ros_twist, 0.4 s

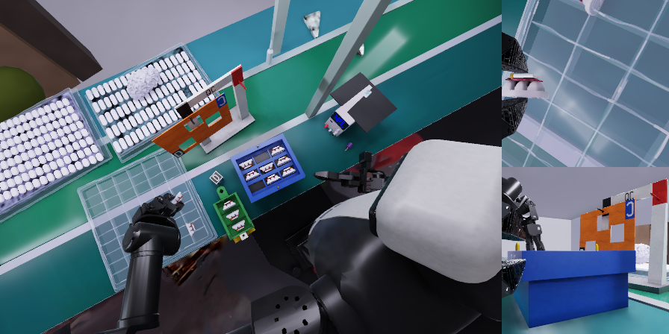R 187 -107 113, 66 75 0, 0 0 -100, 20. L 416 446 70, 20 -14 -97, 91 39 14, 27. Camera 227 192 927, 16 -10 -98, -53 -85 0

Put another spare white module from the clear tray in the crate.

right_twist: {linear: {x: 0.000, y: 0.000, z: 0.000}, angular: {x: 0.00, y: 0.00, z: 0.00}}
right_gripper: {position: 0.020}
left_twist: {linear: {x: 0.056, y: -0.437, z: 0.115}, angular: {x: -0.41, y: 0.05, z: -0.32}}
left_gripper: {position: 0.000}
